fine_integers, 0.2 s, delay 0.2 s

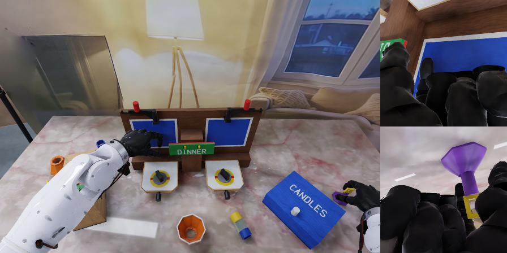R 462 -550 35, 59 46 -66, -59 80 3, 33, tips -18 -128 181, -15 -173 184, -18 -134 104, -4 -136 98, 14 -135 95. L 535 110 168, 5 -87 -49, 100 5 0, 23, tips 12 137 194, 12 170 182, 1 131 108, 14 131 99, 30 132 94. Camera 84 -9 723, 71 2 -70, 3 -100 0
46232,-54996,3470,-7089,22102,3641,3289,-1840,-12797,18065,-1512,-17350,18370,-1787,-13401,10411,-405,-13602,9794,1359,-13458,9515,53542,11029,16773,15298,16093,-8890,2297,1170,13669,19354,1154,17045,18163,84,13063,10816,1392,13091,9866,3023,13155,9391

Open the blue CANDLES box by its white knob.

45659,-55104,8221,-7344,21800,3824,3571,-1837,-12798,18065,-1504,-17338,18365,-1787,-13401,10411,-405,-13602,9793,1359,-13458,9514,53543,11019,16779,15300,16085,-8879,2516,1194,13652,19355,1165,17026,18153,84,13063,10816,1392,13091,9865,3022,13155,9391
